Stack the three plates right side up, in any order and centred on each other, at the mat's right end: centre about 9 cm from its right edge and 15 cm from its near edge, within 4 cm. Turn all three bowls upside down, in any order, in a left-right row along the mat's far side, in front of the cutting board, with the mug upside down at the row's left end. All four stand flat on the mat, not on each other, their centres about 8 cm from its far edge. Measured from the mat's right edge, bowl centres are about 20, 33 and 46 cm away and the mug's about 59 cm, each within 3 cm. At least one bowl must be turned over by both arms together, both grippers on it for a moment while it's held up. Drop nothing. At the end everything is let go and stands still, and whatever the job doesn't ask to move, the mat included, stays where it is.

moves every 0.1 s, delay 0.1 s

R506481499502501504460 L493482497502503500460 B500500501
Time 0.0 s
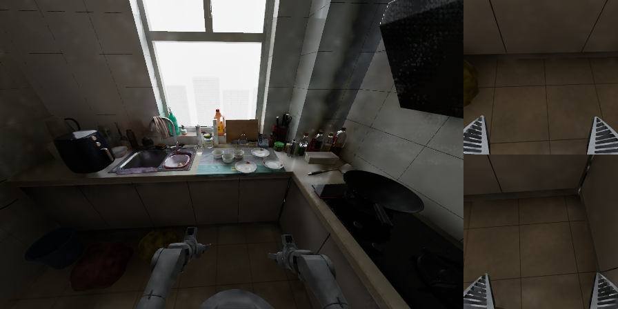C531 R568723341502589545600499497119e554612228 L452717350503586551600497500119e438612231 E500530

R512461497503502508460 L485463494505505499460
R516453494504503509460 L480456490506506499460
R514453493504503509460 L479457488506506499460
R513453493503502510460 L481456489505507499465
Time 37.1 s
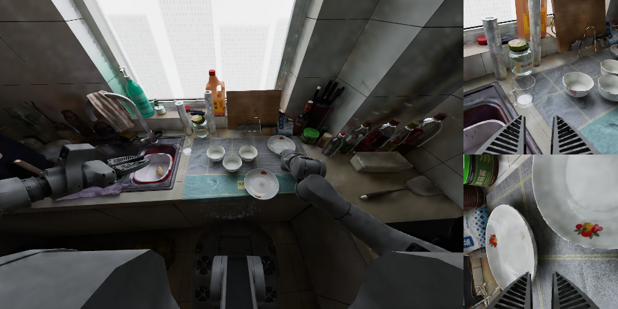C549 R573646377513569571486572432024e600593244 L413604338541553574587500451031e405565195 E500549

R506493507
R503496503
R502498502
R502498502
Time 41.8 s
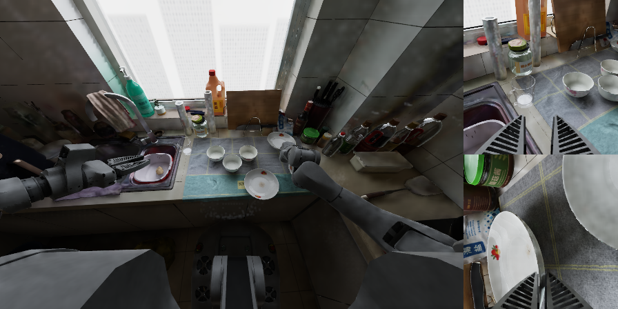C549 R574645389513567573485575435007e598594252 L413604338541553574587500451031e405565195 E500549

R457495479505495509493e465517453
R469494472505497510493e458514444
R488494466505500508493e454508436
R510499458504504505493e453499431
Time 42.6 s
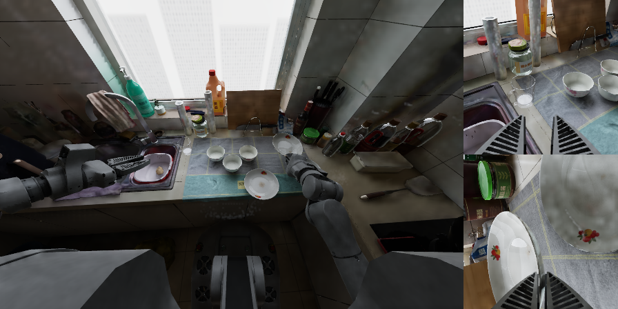C549 R579637366512555582477582448007e568595211 L413604338541553574587500451031e405565195 E500549

R549518436493506492493e468473456
R537515447494504493493e476477468
R522510465495503496493e485484480
R507506483497501499493e493493491
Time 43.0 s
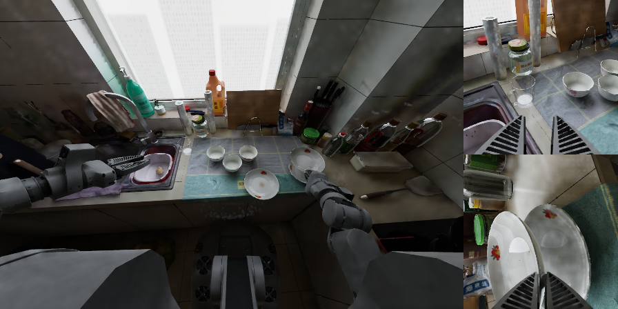C549 R598642345524559577482581444007e557587196 L413604338541553574587500451031e405565195 E500549

R501502494
R500501498
hold
hold
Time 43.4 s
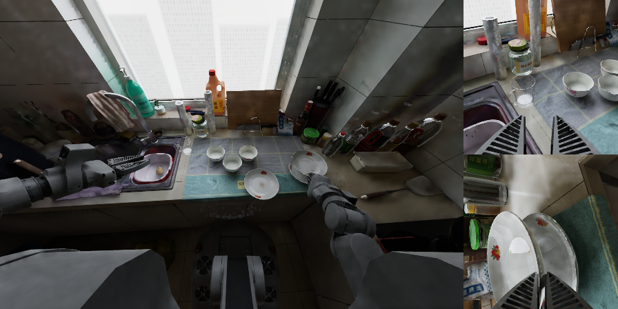C549 R599643343525560576483580442007e555586195 L413604338541553574587500451031e405565195 E500549

R499506499
R499512499
R499514498
R498512499
R497512500
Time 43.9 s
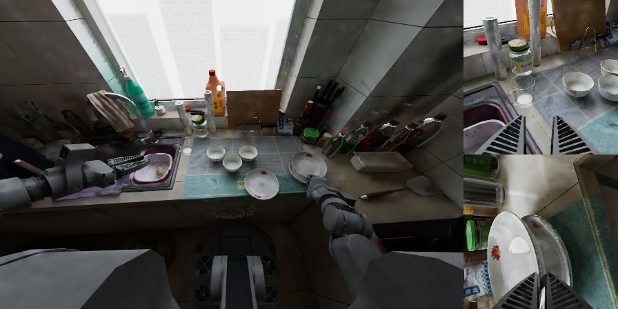C549 R599646342526560576483580443007e555586195 L413604338541553574587500451031e405565195 E500549

R496511500
R496509501
R497503502500500501514
R498498504500500501512
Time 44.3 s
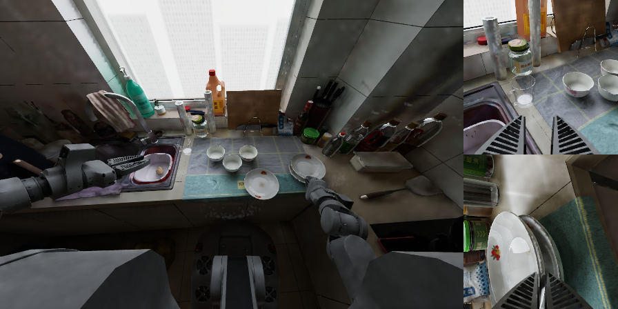C549 R599649342526560576483580442007e555586195 L413604338541553574587500451031e405565195 E500549

R496496498500500501511
R495496492
R494498487
R495498487
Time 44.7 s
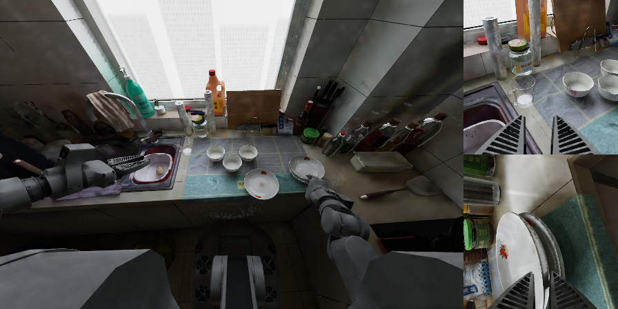C549 R598648341525560576483580443018e554585194 L413604338541553574587500451031e405565195 E500549

R496498488
R497498489
R498500490
R496489486
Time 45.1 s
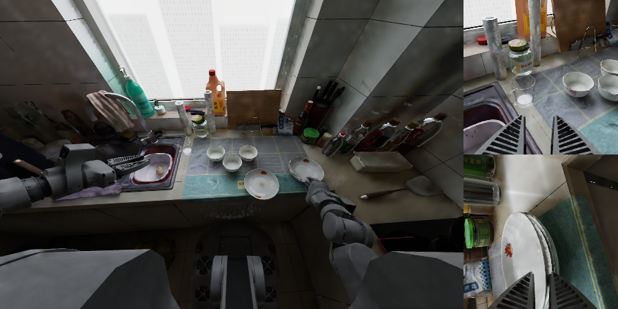C549 R597646338525560576483580443018e553581190 L413604338541553574587500451031e405565195 E500549

R494477481
R496484485
R498498491
R499504496
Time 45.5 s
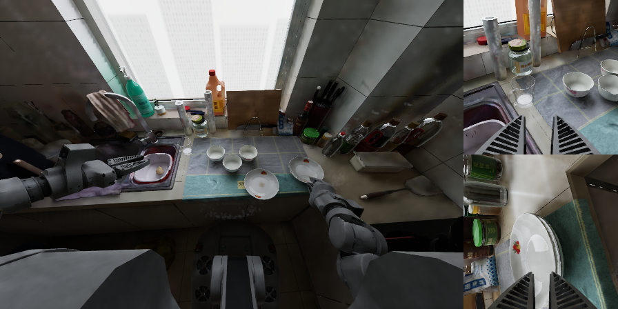C549 R595639333525559576483580443018e553577185 L413604338541553574587500451031e405565195 E500549

R499503498
R500502498
R500502498
R500502498
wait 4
R492501499500496499500e506496495
R470503494498484498500e522488486
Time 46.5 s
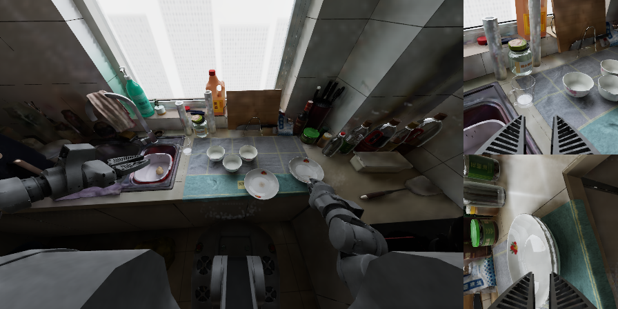C549 R595640332525560576483580442018e554575184 L413604338541553574587500451031e405565195 E500549

R440507484495470497500e541477476
R416509469494461498500e555466473
R404510453493459501500e559461476
R411508446493463503500e552463484
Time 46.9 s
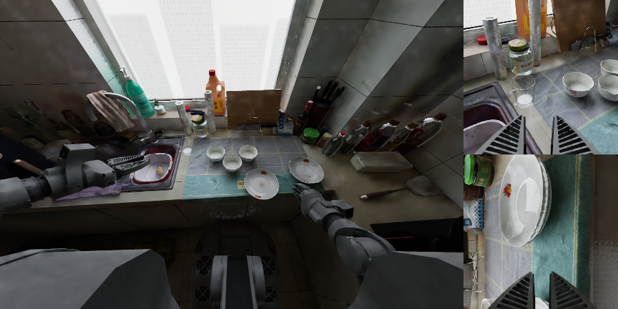C549 R570642325495564577509577436018e567567177 L413604338541553574587500451031e405565195 E500549

R438504457494475503500e535474492
R472501478497488501500e516488497
R492500494499497500500
R498500499
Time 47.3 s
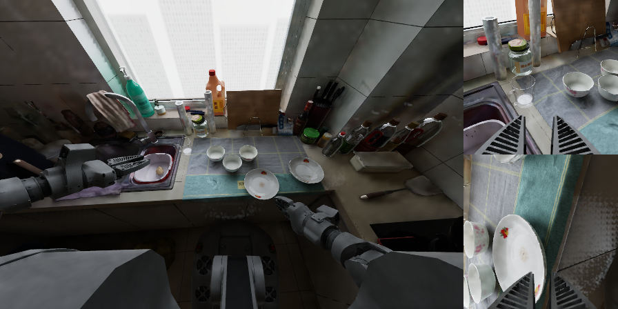C549 R550644312473568568526573437018e580558173 L413604338541553574587500451031e405565195 E500549

hold
hold
hold
R498503505501499500508
R496507509501499500508
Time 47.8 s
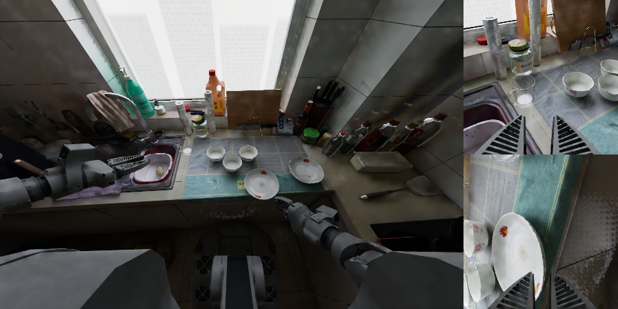C549 R550644312472568567526573437019e580559173 L413604338541553574587500451031e405565195 E500549

R495510511500500500505
R496510511
R497510512
R498510512
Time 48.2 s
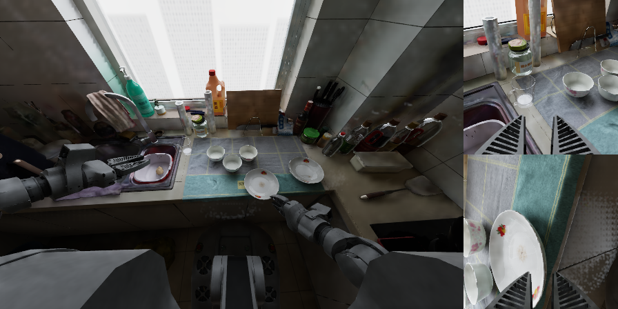C549 R548648315472568567526573437024e579564176 L413604338541553574587500451031e405565195 E500549

R498510512
R497510512
R497508510
R499506508
